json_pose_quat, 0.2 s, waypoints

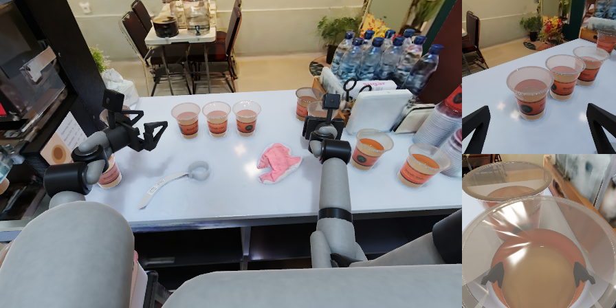R 665 -237 53, 93 -17 -34, -18 -98 0, 65. L 561 268 161, 81 -56 -15, -57 -82 0, 89. Base. Camera 65 60 530, 70 0 -72, -2 -100 -2
{"right": {"position": [0.665, -0.237, 0.053], "rotation": [0.052, 0.815, -0.074, 0.573], "gripper": 0.065}, "left": {"position": [0.561, 0.268, 0.161], "rotation": [0.195, 0.724, -0.223, 0.622], "gripper": 0.089}, "base": [0.000, 0.000, 0.000]}

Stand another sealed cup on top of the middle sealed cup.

{"right": {"position": [0.658, -0.239, 0.060], "rotation": [0.054, 0.814, -0.072, 0.574], "gripper": 0.060}, "left": {"rotation": [0.191, 0.726, -0.220, 0.623]}}
